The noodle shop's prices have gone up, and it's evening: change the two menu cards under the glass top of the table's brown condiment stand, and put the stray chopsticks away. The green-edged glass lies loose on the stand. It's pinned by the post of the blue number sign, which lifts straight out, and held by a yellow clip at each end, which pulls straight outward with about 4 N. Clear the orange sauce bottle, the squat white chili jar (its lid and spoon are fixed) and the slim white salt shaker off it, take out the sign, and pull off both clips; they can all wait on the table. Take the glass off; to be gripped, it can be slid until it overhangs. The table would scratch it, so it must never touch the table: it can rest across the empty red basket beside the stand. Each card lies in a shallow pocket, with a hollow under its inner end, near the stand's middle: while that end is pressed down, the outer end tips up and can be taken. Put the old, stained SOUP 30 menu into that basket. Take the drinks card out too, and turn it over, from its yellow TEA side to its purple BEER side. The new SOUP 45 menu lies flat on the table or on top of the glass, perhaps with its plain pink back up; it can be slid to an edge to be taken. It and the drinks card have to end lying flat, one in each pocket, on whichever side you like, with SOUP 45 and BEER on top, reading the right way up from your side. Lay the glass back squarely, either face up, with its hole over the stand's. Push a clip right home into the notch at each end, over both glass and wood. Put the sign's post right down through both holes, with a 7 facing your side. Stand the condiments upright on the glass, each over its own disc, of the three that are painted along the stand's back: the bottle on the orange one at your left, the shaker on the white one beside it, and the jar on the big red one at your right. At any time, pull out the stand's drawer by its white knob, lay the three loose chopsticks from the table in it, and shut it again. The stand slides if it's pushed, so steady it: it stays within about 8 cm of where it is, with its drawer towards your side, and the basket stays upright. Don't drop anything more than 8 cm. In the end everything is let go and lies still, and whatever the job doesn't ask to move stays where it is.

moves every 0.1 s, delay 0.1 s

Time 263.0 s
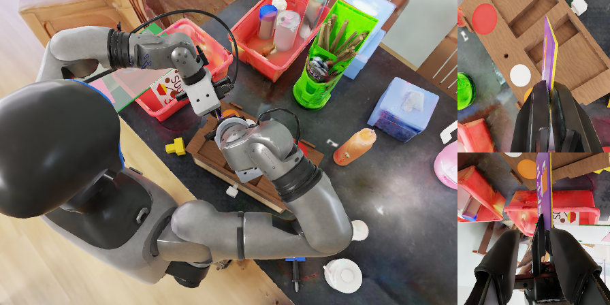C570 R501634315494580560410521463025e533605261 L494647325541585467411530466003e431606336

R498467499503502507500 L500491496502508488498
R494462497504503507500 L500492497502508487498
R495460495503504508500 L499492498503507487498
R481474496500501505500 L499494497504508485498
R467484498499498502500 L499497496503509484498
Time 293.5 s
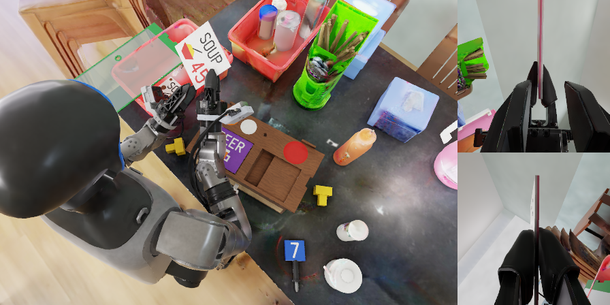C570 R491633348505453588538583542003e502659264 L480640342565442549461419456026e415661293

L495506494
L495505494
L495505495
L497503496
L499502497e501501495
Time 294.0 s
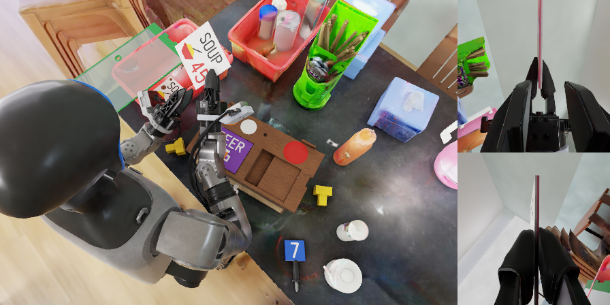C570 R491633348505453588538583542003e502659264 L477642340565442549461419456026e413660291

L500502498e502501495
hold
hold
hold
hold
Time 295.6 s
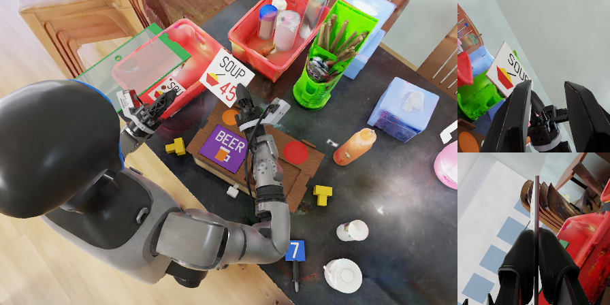C570 R507648347471480593541586531003e520648259 L469645341571456555499421439026e405658286

R528518474488493500498e508490485 L491501502507493512500
R527518472488495501498e505492485 L491500502507493512500
R527518470488495501498 L491500502507493512500
R521511479491497499498 L494500502505495509500
R520510478490498501498 L494500501506495509500
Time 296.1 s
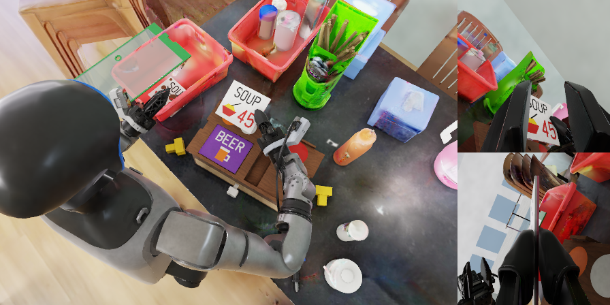C570 R516658335460498591538590519003e524642253 L465646342573463558518429432026e401656285

R520512473489499502498e502494488 L494501501506495510500
R525514467486499503498e502493487 L492501501507494512500
R519508477491500501498 L494500502505495509500
R519507475490500501498 L495500501506495509500
R520508470488501503498 L494500501507495510500
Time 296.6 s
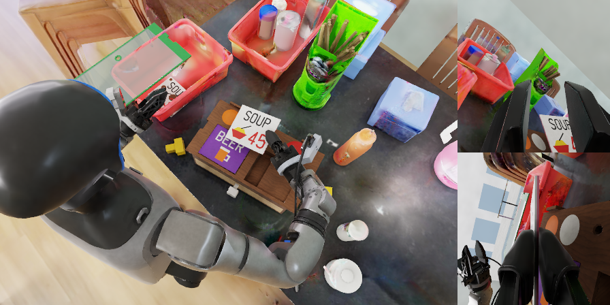C570 R522663323455512589535594505003e526639249 L463646342574469560532438428026e399655284

R523510465486501504498 L493501501508494512500
R521508465486502505498e502490489 L493500501508494513500e496497494
R519508466486503504498e501492490 L494500501508494513500
R517506469487504504498 L495501501507495512500
R515502477490503502498 L496501501505496509500
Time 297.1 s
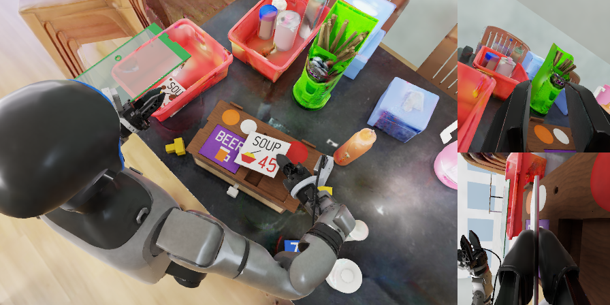C570 R529668309454527585529595486003e527634245 L461647342574475562547453425026e397654282

R513500482492503502498 L496501501505496508500
R512501483493503502498 L496501500505497508500
R510502484494504502498 L496501500504497508500
R509502486495504501498 L497500500504497506500
R509500489496503501498 L497500501503498505500
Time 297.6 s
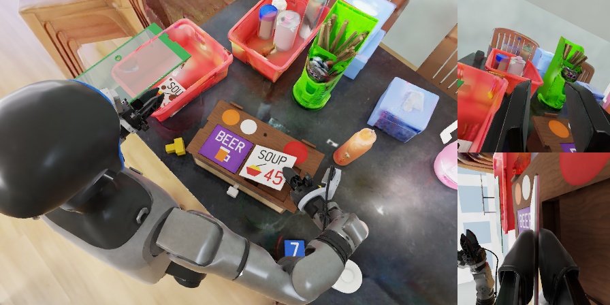C570 R531669301454534582525594475003e528631243 L460647342574480564555464425026e396653282

R510497492497503501498 L497501501503498505500
R509498491496503501498 L497501500503498505500
R507500492496503500498 L495502500506496510500
R507499495498502499498 L494502500509494515500
R506497498 L495501500507495512500
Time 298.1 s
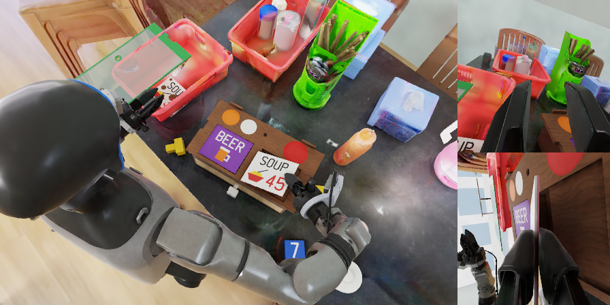C570 R532670298454537581523593470003e528630242 L459648342574483565560474425026e395652281

R506497499 L497500500504497506500
R506498498 L498500501
R506498498 L498500501
R506498498 L498500501
R506498498 L498500501
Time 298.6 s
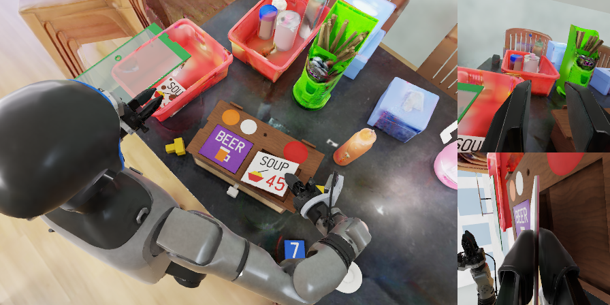C570 R533670298454537581522593470003e528630242 L459648342573485566564482425026e394651281

R506498498 L498500501
R506498498 L498500501
R505498499
R504499500
R502499500
R502499500
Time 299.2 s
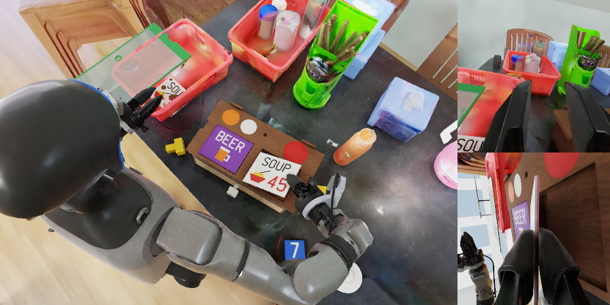C570 R534669298456538581523592469003e528629242 L459648342573485567565483426026e394651281

hold
hold
hold
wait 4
R501504500503499502498 L498501499504498507500
R501507501506498504498 L497503498508496514500
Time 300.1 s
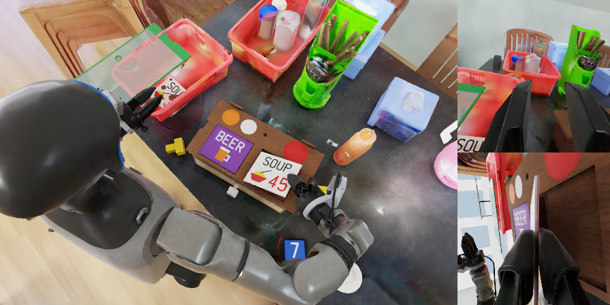C570 R534669298456537582523593471003e528629242 L458648342573485567565484426026e394651281

R502513500504499503498 L496504498511495519500
R500516498 L496504499512494519500
R499514499499500500498 L495504499512494519500
R498511502501500499498 L495505499512493520500
R496510502505499497498 L495506498512494520500
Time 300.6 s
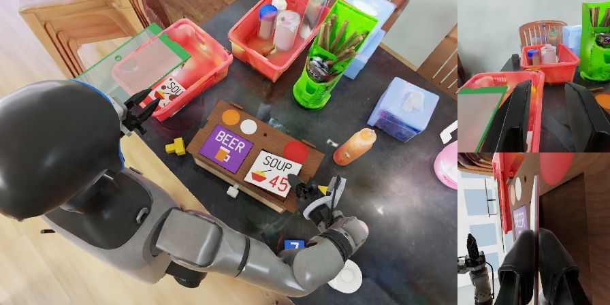C570 R535673299454531583521595476003e528633246 L456650342570493571571512431026e391649280

R495510501509499495498 L496506498512494520500
R495508500507499496498 L495507498511494520500
R495506500503499497498 L495508498511493520500
R495505500 L494509498511493521500
R495505500 L493509498511493521500
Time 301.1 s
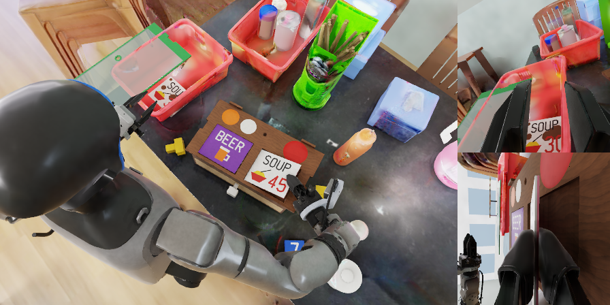C570 R535674299456526586526595485003e527635245 L454652341564500577569544443026e390647279

R495505500498499501514 L491509499511493520500
R495505500498500501512 L491510499511493520500
R496504500499500502508 L490512499510492520500e504501490
R497501500 L488513499510492520500e505502489
R501500496 L486513500510491520500
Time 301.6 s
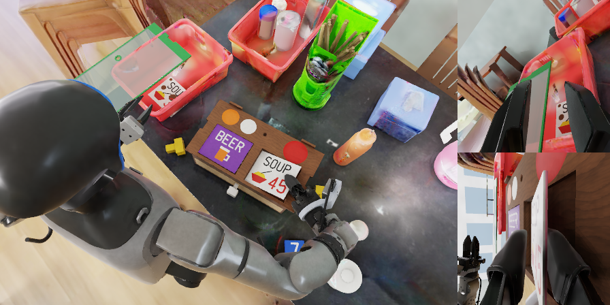C570 R534676299456528585527595483014e527635245 L449656341554505584557571459026e390647277

R503500490 L486515500510491521500
R506501485 L484516500509490520500
R507501483 L483518500508490520500
R507502483 L481519501508489520500
R507502483 L480519502508489520500
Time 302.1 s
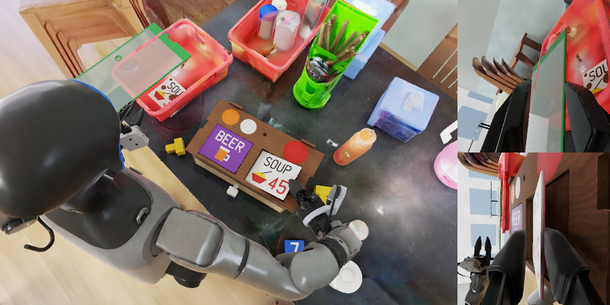C570 R536674295456525586525596485014e527634245 L442663342539506592538590478026e392647274

R507496484 L478520502508489520500
R506489485 L476521503507488520500
R503491490 L485514501505492513500
R501487495 L486513501504493511500
R502484496 L487512501503494509500
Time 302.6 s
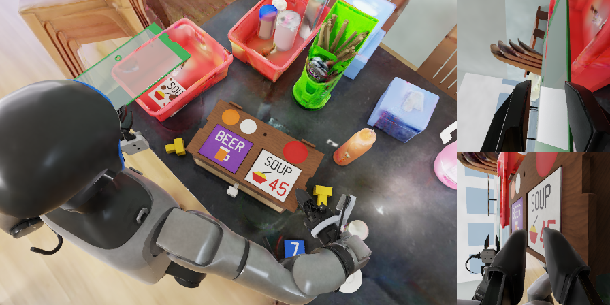C570 R539671289456527586526595483014e528631243 L433670343522505597517598492026e394649273

R502483495 L485513502503494510500
R501487497 L488510502503495508500
R500492499 L490508501503496506500
R500497500 L492507500502496505500
L493507500502497505500
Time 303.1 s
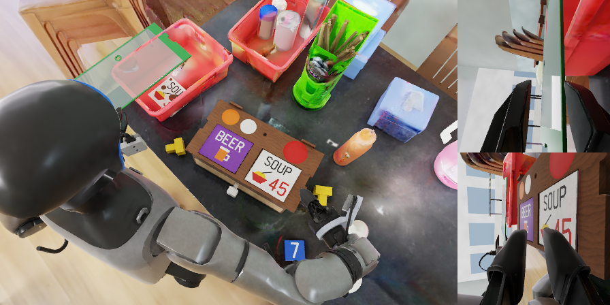C570 R540666288456527586526595484014e529627241 L428674344514502599507600496026e396650273

L494506501502497505500
L494506501501497504500
L494506500501497504500
L496505500501498503500
L498503500
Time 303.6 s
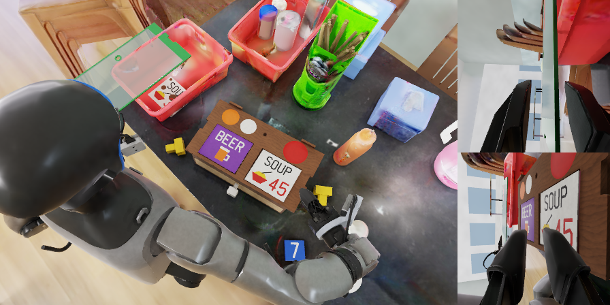C570 R540666288456526586526595484014e529627241 L425677345509501600502600499026e397651273

hold
hold
L501501499
L501501499
hold
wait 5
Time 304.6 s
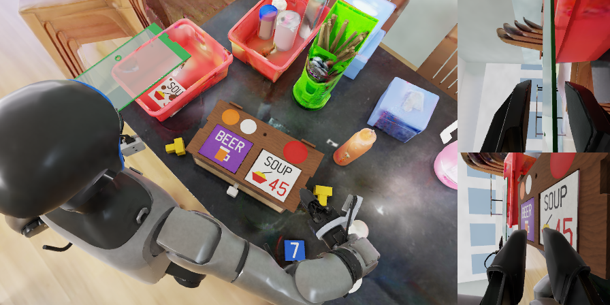C570 R540666288456527586525595483014e529627241 L424677345509501600501600499026e398652273

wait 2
R501505503495498496500
R503510506491497492500
R504516509486495488494
R505520509483495486494
R505521509481494485495
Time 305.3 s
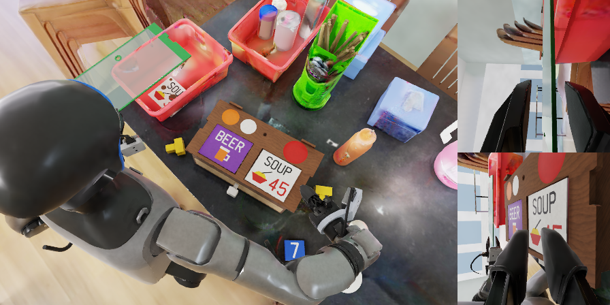C570 R541669291457539581535590475009e529627243 L424677345509501600501600499026e398652273

R505521508481494485500
R503519505486496489496
R502518501491497493500
R499517500496498497500
R500515501498499498500
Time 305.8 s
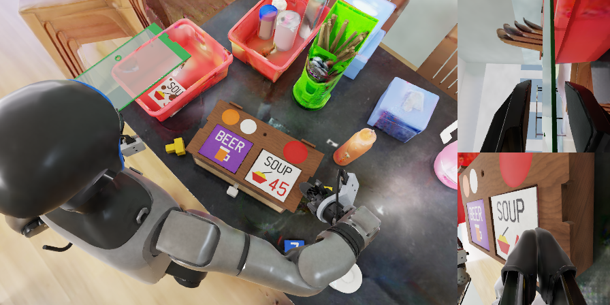C570 R542676294459561568549578461000e531627247 L424677345509501600501600499026e398652273

R501510500
R501505500
R498503501
R495503503
R493503504
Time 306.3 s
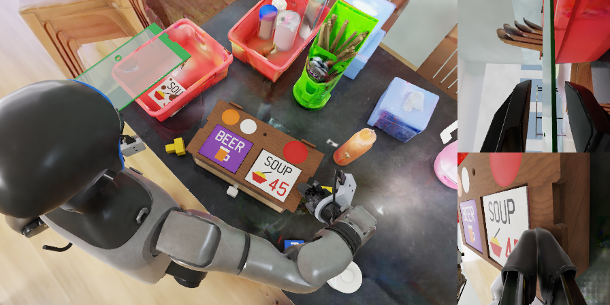C570 R542679294460561568550577460000e530628248 L424677345509501600501600499026e398652273

R491503505
R490503505
R489503505
R491503504
R493503503
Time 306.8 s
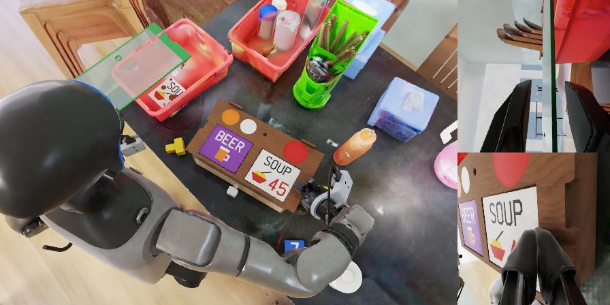C570 R540679296461562568551576460000e530628246 L424677345509501600501600499026e398652273

R498495500
R500487499
R501480499
R503476502
R501484502
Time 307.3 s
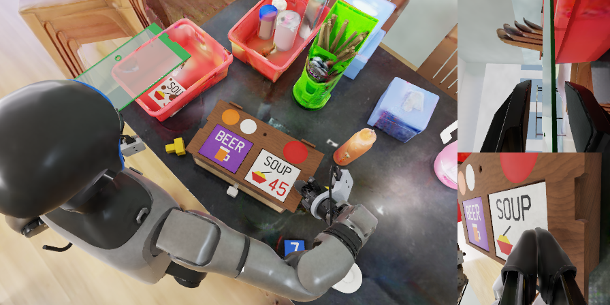C570 R540675295460563567551575459000e530626245 L424677345509501600501600499026e398652273

R500492502
R499496503
R500497503
R500497503
R500497502
R500497502
R500497503
